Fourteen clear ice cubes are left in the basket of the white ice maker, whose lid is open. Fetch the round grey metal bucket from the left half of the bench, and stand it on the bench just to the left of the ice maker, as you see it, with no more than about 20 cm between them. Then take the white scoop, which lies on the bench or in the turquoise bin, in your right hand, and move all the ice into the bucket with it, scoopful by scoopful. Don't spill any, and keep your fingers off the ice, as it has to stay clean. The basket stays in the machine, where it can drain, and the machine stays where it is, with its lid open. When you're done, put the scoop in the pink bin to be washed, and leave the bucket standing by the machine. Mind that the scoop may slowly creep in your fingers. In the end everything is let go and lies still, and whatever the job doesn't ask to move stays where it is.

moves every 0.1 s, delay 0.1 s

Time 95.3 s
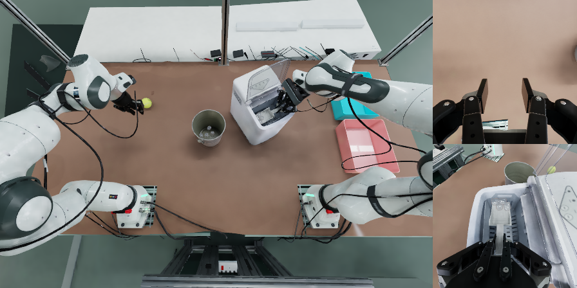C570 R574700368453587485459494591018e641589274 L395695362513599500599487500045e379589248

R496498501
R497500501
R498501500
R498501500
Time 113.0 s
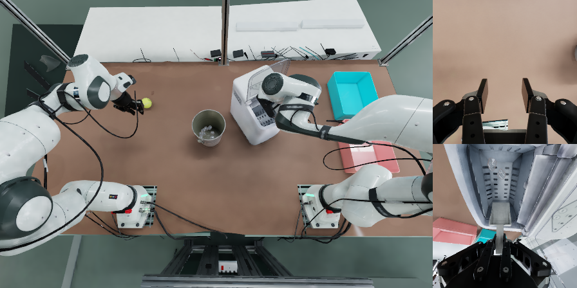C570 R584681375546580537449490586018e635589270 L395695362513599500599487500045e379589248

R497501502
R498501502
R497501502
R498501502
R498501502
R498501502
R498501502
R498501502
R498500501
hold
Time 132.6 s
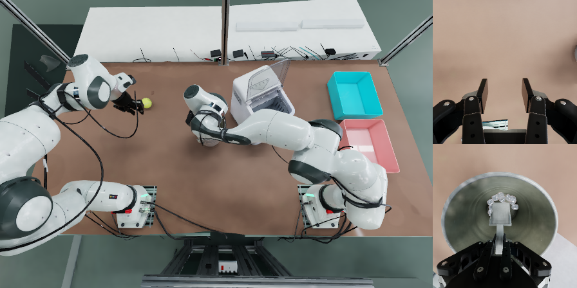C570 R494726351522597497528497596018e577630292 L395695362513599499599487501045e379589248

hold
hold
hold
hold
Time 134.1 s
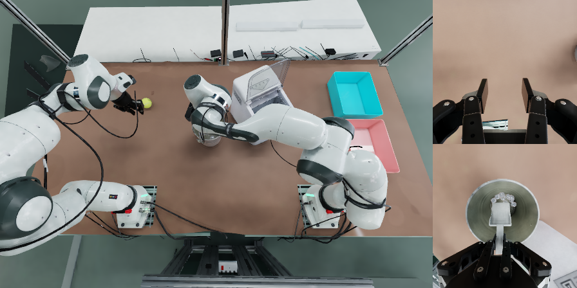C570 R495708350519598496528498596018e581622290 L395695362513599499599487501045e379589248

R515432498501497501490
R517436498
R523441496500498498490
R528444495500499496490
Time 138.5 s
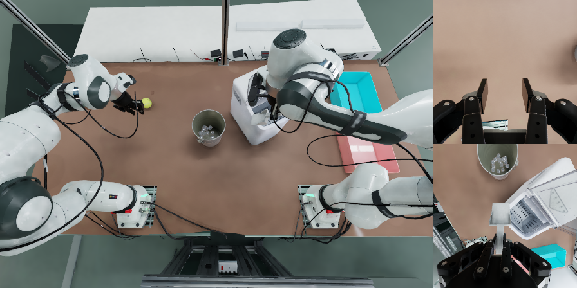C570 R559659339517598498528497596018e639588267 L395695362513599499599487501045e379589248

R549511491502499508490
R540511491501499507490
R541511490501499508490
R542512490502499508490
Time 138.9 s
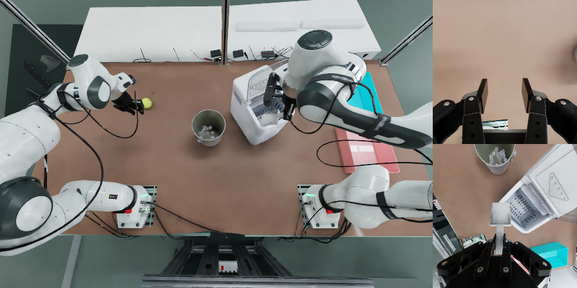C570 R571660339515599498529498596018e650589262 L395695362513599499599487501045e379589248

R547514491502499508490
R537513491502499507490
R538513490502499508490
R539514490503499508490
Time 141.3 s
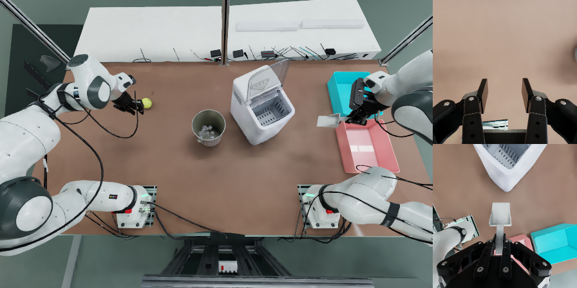C570 R644672340498600500533501594018e685610228 L395695362513599499599487501045e379589248

R527522495505498508490
R517519495505498508490
R517520495505498508490
R518521496506497508490
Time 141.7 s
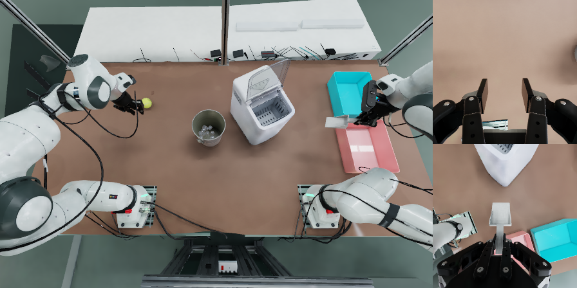C570 R656676340495600500534502594018e686613224 L395695362513599499599487501045e379589248

R523523498506497508490
R513520498506497508490
R513520498506498508490
R514521499506498508490
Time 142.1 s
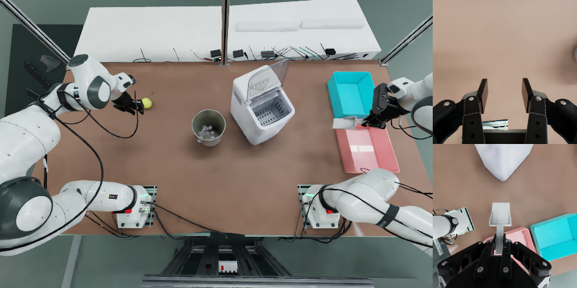C570 R667680340492600501535502594018e687616220 L395695362513599499599487501045e379589248

R520523501506498508490
R511519501506497508490
R512519502506497508490
R514518504506497507490
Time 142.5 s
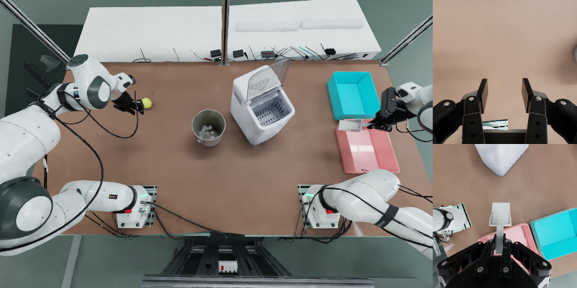C570 R678686339489599501535503594018e687618218 L395695362513599499599487501045e379589248

R520519506507498507490
R512515506506498507490
R513517507506498507490
R515518508506498507490
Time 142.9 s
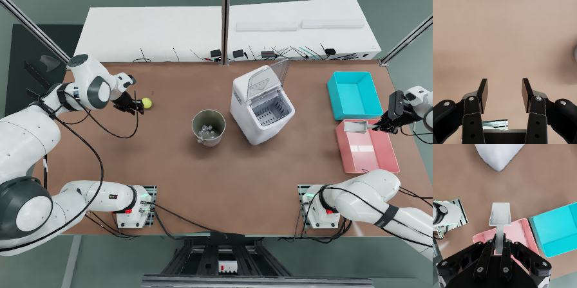C570 R688691339486599503536502593018e688619218 L395695362513599499599487501045e379589248

R520521509506498507490
R512518509506498507490
R512519510505498506490
R514520512505497506490
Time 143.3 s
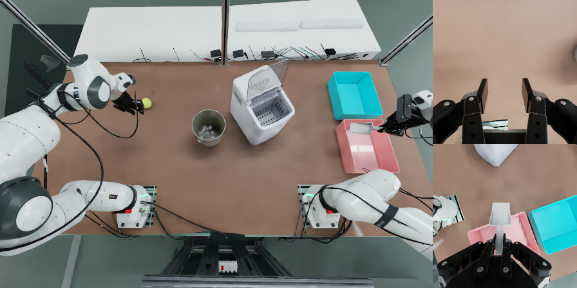C570 R698696339483598505536502593018e690621217 L395695362513599499599487501045e379589248

R519523514505497506490
R511519514504497505490
R512520515504498505490
R514522516504498505490
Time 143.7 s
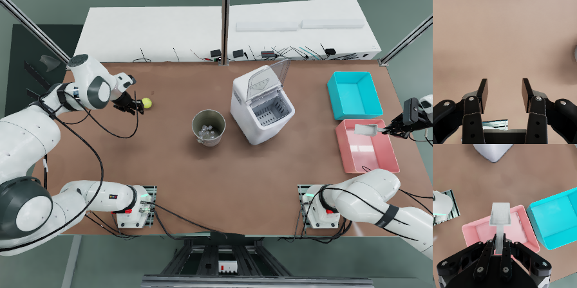C570 R708702339480598506537502593018e693623218 L395695362513599499599487501045e379589248

R518524517504498505490
R513521516503497504490
R510519516503497504490
R505516516503497503490
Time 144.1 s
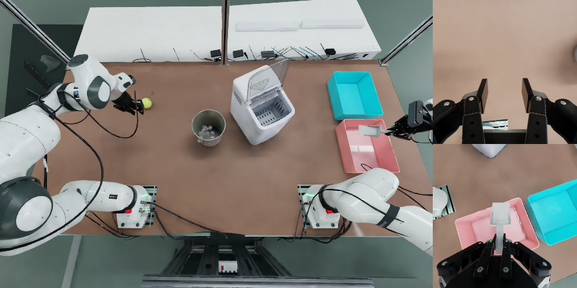C570 R717708340477597508537502593018e696625221 L395695362513599499599487501045e379589248

R503515516503498503490
R501514515503498503490
R498513515503498503490
R496511514503497502490
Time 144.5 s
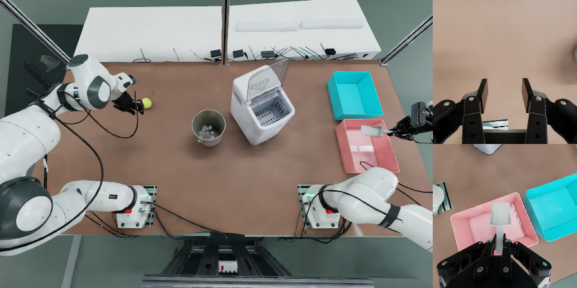C570 R723711341475597508537502593018e699627223 L395695362513599499599487501045e379589248

R494510514503497502490
R493510514503497502490
R492510515503498502490
R492510515503498502490
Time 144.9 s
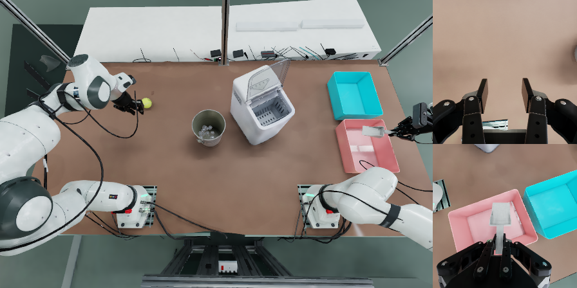C570 R726713341475596508537502593018e700627224 L395695362513599499599487501045e379589248

R490509515503497502490
R488507514503497502490
R486506514503497502490
R485505514503497502490
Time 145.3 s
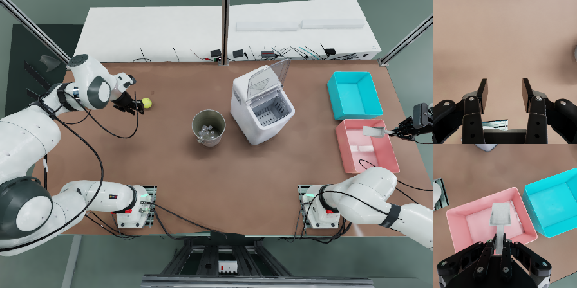C570 R728714341474596508537502593018e701628225 L395695362513599499599487501045e379589248

R484505513503497502490
R484505513503498502490
R485505511503498502490
R486504508502499502490
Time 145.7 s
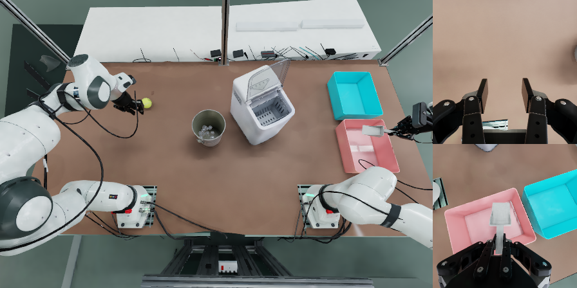C570 R727715343474596509536501593018e702628226 L395695362513599499599487501045e379589248

R489503504
R493501501
R496499500
R498499499
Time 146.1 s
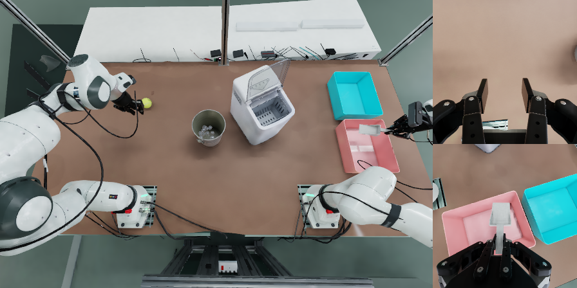C570 R725716345474596509534501594018e702628227 L395695362513599499599487500045e379589248

R498498499
R498498499
R498498500
R497498500
R497498501
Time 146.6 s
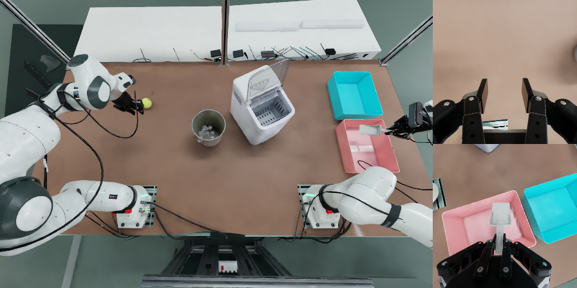C570 R725716344474596509535500594018e702628226 L395695362513599499599487500045e379589248

R496498502
R497498502
R498498501
R499499501
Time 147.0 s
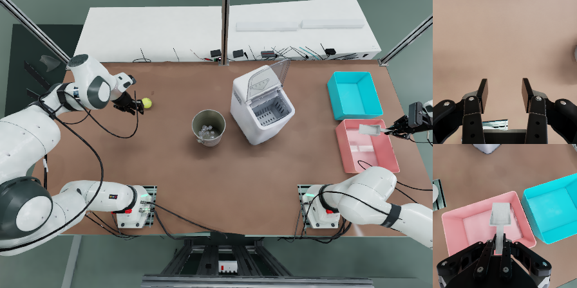C570 R724716345473596510535500594018e702629226 L395695362513599499599487500045e379589248

R499499500
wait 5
R501515499
R501530499
R501539499
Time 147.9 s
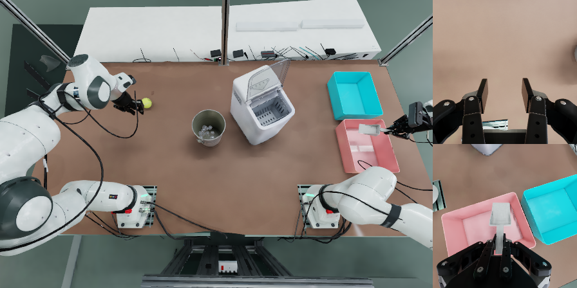C570 R724716345472595510536500593018e702629226 L395695362513599499599487500045e379589248

R503548501
R505552503500498497490
R506548505500498497490
R506549505501498497490
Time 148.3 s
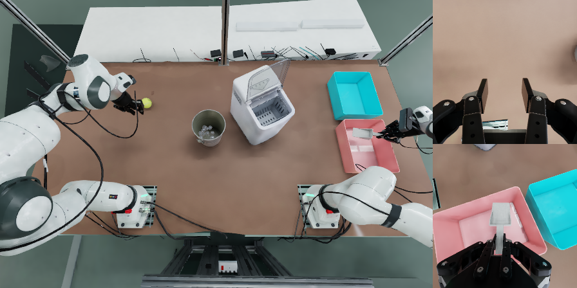C570 R722728343470595510537502593018e704632226 L395695362513599499599487500045e379589248

R508548505501498496490
R508540504501498496490
R508536504500499497490
R509532504500499496490
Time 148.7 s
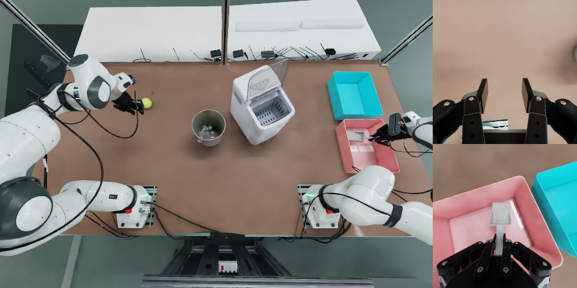C570 R721741344469595510536501593018e708636228 L395695362513599499599487500045e379589248

R511527503500499496490
R513525502500499495490
R514522502500499495490
R515521502500500495490
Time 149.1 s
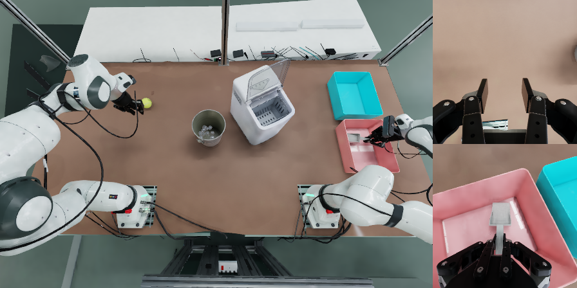C570 R720747344469594510535501594018e709639229 L395695362513599499599487500045e379589248

R515519502500500496490
R515516502500499496490
R516516502500499495490
R517516502500499495490
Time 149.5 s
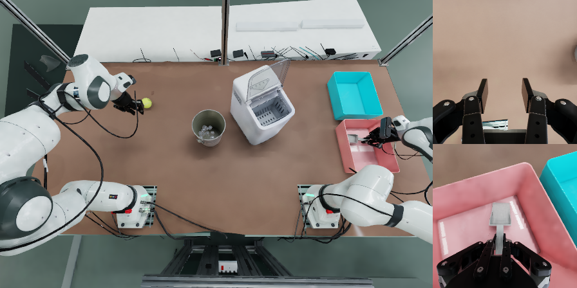C570 R720751344468594511536501593018e710640230 L395695362513599499599487500045e379589248

R517517502499499495490
R517516501499499495490
R517515501499499495490
R517514501499499495490
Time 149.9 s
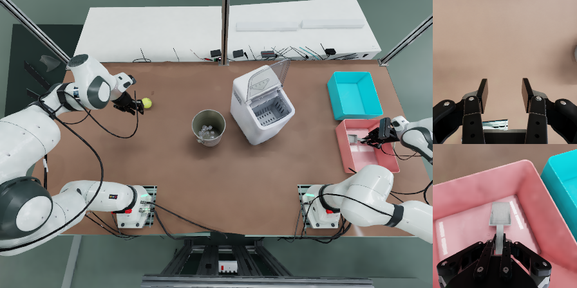C570 R720752344468594511536501593018e711641230 L395695362513599499599487500045e379589248

R517513501499499495490
R517513501499499495490
R516511501499500496490
R513506501499500497490
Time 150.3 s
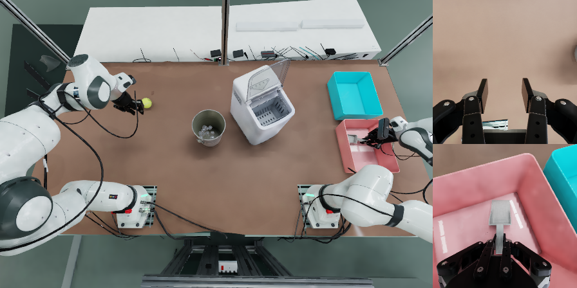C570 R721754345470595511535501594018e711642231 L395695362513599499599487500045e379589248

R509502500
R506499499
R502498498
R500498498
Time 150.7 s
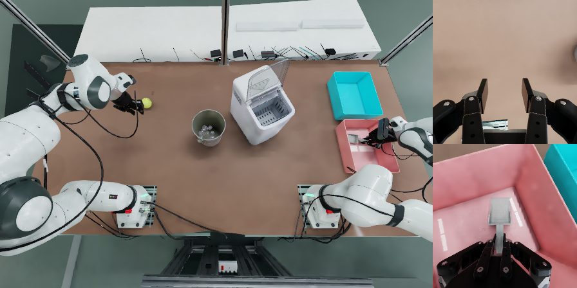C570 R724756345472596510535500594018e712643232 L395695362513599499599487500045e379589248

R498498498
R498498498
R498498498
R498498498
R498498498
R498498498
R498498498
R498498498
R498498498
R498498498
R498498498
R498498498
R498498498
R498499498
R499499498
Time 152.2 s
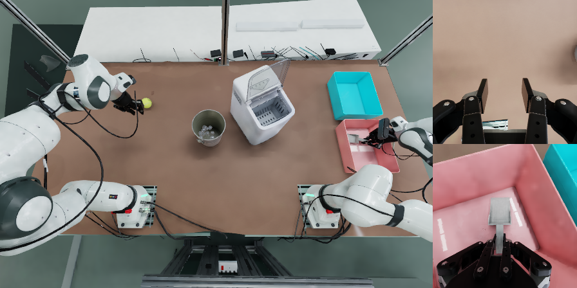C570 R724756345473596510535500594018e712643232 L395695362513599499599487500045e379589248

hold
hold
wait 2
R500500500500500500522
R500500500500500500522
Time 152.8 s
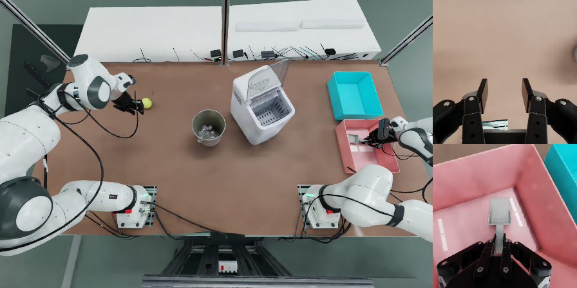C570 R724755345472596510535500594018e712642232 L395695362513599499599487500045e379589248

R500500500500500500522
R500500500500500500513
hold
hold
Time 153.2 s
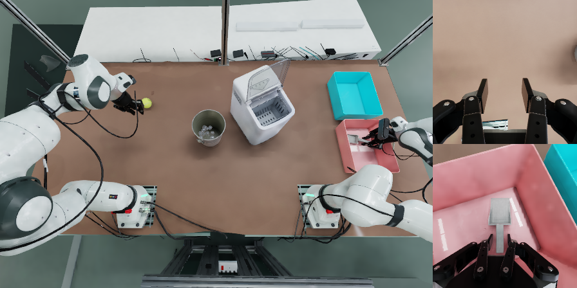C570 R724755345472596510535500594040e712642232 L395695362513599499599487500045e379589248

hold
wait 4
R502488499
R503476498
R505463497
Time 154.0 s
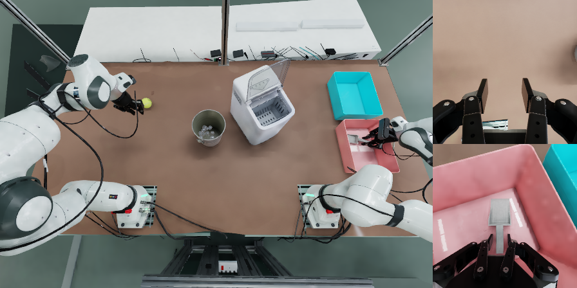C570 R724754345472595511535500594040e712642231 L395695362513599499599487500045e379589248

R506455495
R505446493
R504441493
R504437493
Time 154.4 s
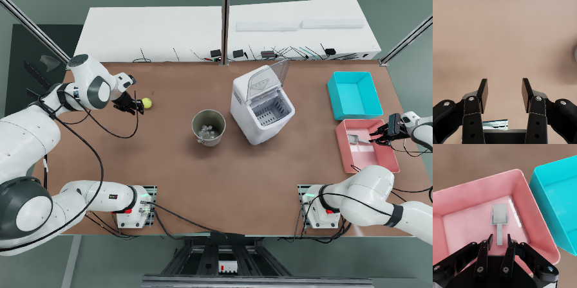C570 R725740345471595511535499594040e708637229 L395695362513599499599487500045e379589248

R504436494
R506435494
R508435495
R510455496
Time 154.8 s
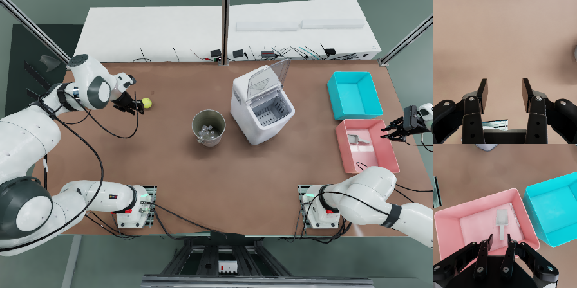C570 R724720344472595511535500594040e703630226 L395695362513599499599487500045e379589248

R511474498
R509491499
R508498500
R507499500
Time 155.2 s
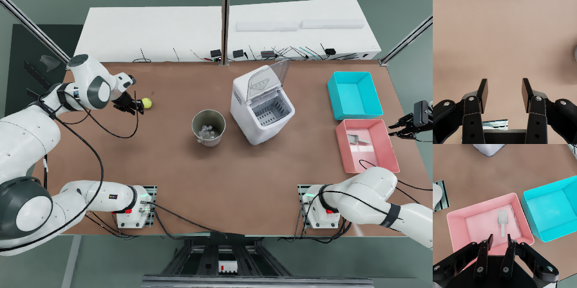C570 R725711344473596510534500594040e700626225 L395695362513599499599487500045e379589248

R508499500
R507499501
R506499502
R503499503
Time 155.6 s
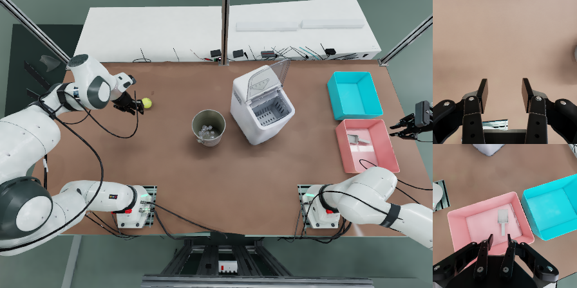C570 R727711343473596510535500594040e700626225 L395695362513599499599487500045e379589248

R500500503
R498500503
R498500503
R498500502
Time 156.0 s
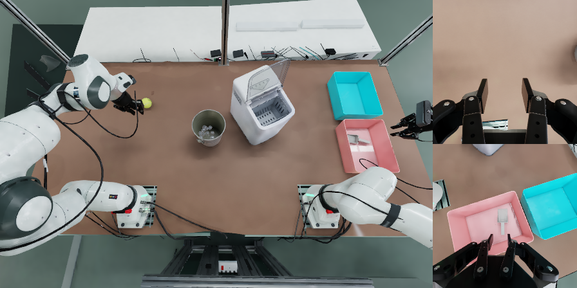C570 R727711343473596510535500594040e701626226 L395695362513599499599487500045e379589248

hold
hold
hold
hold
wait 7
